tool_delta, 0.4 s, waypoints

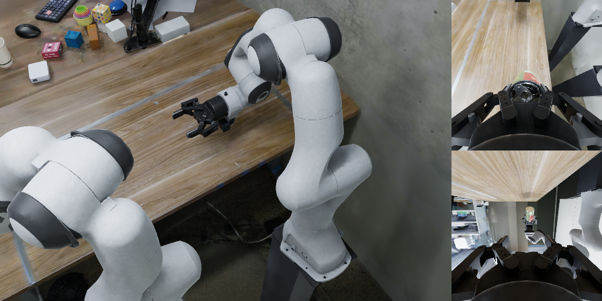R -144 1084 882, -84 0 -54, 54 0 -84, 85. L -466 1102 644, 48 82 31, 54 0 -84, 62. Camera 1264, 0 81 59, 100 0 0

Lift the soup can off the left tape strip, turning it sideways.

R500500500 L618484564500552501460
